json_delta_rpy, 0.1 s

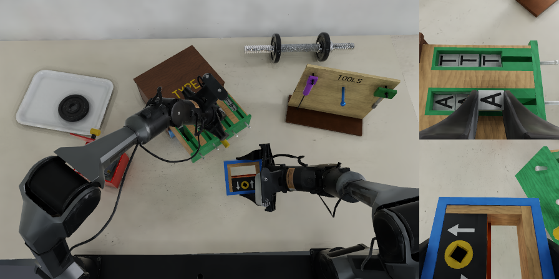R 218 -103 83, 24 73 -64, 91 7 42, 88. L 381 -43 126, 36 -52 -77, -82 -57 0, 22. Camera -1 -4 865, 38 -2 -92, -3 -100 1

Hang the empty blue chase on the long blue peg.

{"right": {"position": {"x": 6.2, "y": -11.9, "z": 2.6}, "rotation": {"roll": -0.9, "pitch": -2.8, "yaw": -0.7}, "grip": 0.73}, "left": {"position": {"x": 0.0, "y": 0.0, "z": -1.5}, "grip": 0.11}}
